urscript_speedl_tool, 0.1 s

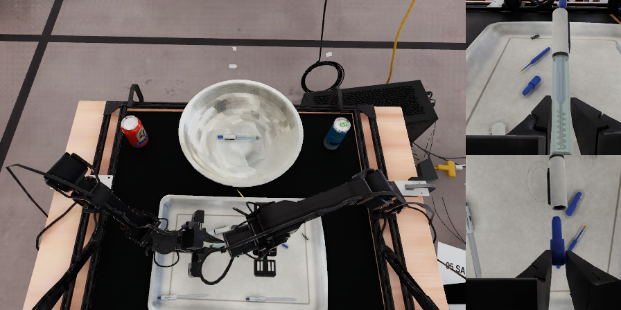R 77 885 156, -4 100 1, 3 -1 100, 10. L -34 951 161, 94 34 -1, -2 0 -100, 13. Camera 1024, 0 90 43, 100 0 0

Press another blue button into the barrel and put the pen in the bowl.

speedl(in_tool([0.000, 0.000, 0.000, 0.00, 0.00, 0.00]), a=5) # right
rq_move(255) # right
speedl(in_tool([-0.002, 0.003, -0.003, 0.00, 0.00, 0.00]), a=5) # left
rq_move(255) # left
